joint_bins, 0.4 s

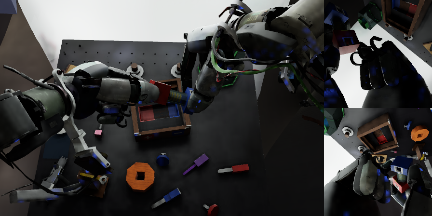R joints 9 -75 76 -3 -55 -28, 449 -72 195, -39 76 -52, -88 -14 46, 32, tips 40 99 67, 43 41 73, 23 74 2, 36 73 -13, 47 71 -29. L joints 7 -56 52 32 40 -72, 452 1 216, 31 -95 5, 61 15 -78, 32, tips 35 -100 77, 32 -40 80, 25 -73 17, 41 -70 5, 56 -67 -8. Camera 165 -14 701, 46 -1 -89, -2 -100 0

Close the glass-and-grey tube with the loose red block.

120 91 203 188 93 72 0 128 128 128 128 128 128 128 128 128 128 128 128 128 128 128 158 133 127 233 74 52 0 128 128 128 128 128 128 128 128 128 128 128 128 128 128 128
